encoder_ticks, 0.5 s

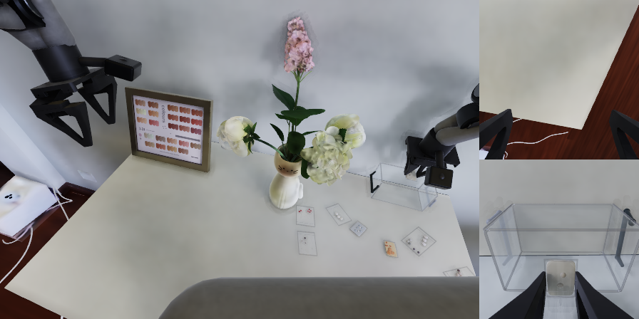R joints -66 54 -74 -60 -60 -56 -25, 478 -398 99, 7 -4 -100, 34 94 -1, 25. L joints -109 66 -100 -88 28 9 -87, 399 312 313, -21 -15 -97, -98 -2 22, 86. Torso joints 589. Base. Camera 65 61 574, 70 0 -72, 0 -100 0
1300,2662,1208,1360,1369,1413,1759,25,813,2798,914,1048,2370,2147,1055,86,589,0,0,2048

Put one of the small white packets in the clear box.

1330,2636,1226,1391,1329,1435,1787,13,813,2798,914,1048,2370,2147,1055,86,589,0,0,2048
